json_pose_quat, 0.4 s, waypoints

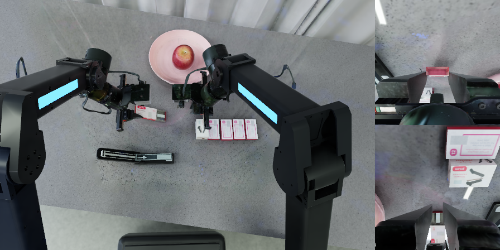R 430 -50 63, -1 37 -93, -100 -1 0, 14. L 426 114 50, 1 -55 -83, 100 3 -1, 36. Camera 150 7 715, 33 -6 -94, 0 -100 6
{"right": {"position": [0.430, -0.050, 0.063], "rotation": [0.132, -0.698, 0.690, 0.136], "gripper": 0.014}, "left": {"position": [0.426, 0.114, 0.050], "rotation": [0.204, 0.666, 0.688, -0.203], "gripper": 0.036}}

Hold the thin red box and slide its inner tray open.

{"right": {"position": [0.430, -0.021, 0.058], "rotation": [0.132, -0.699, 0.690, 0.136]}, "left": {"position": [0.427, 0.121, 0.034], "rotation": [0.287, 0.639, 0.655, -0.284], "gripper": 0.032}}
